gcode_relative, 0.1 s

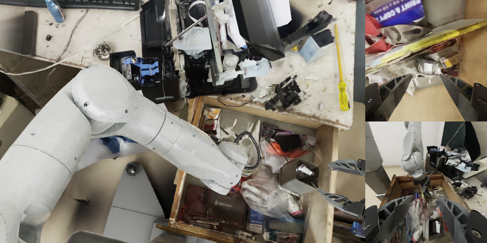R 268 -307 134, 18 86 -47, 98 -21 1, 55. L 350 -101 -104, 42 -7 -90, 31 95 7, 61. Camera 113 -19 786, 30 8 -95, 24 -97 0

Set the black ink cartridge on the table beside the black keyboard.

T1 G91 G1 X0.0 Y0.0 Z0.0 A0.0 B0.0 C0.0 S55.5
T2 G91 G1 X3.6 Y0.2 Z-6.7 A0.0 B0.0 C0.0 S62.1
